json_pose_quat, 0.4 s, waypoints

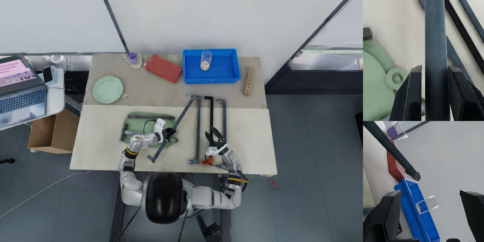R 297 -182 178, 79 61 7, 21 -37 90, 54. L 314 3 115, 51 -66 -55, -48 -75 46, 19. Camera 74 -50 1030, 30 1 -95, 5 -100 0
{"right": {"position": [0.297, -0.182, 0.178], "rotation": [0.172, 0.426, 0.534, 0.710], "gripper": 0.054}, "left": {"position": [0.314, 0.003, 0.115], "rotation": [0.323, 0.868, -0.148, 0.347], "gripper": 0.019}}

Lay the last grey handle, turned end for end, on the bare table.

{"right": {"position": [0.285, -0.147, 0.205], "rotation": [0.248, 0.168, 0.634, 0.713], "gripper": 0.055}, "left": {"position": [0.300, -0.014, 0.173], "rotation": [0.518, 0.773, -0.237, 0.280], "gripper": 0.000}}
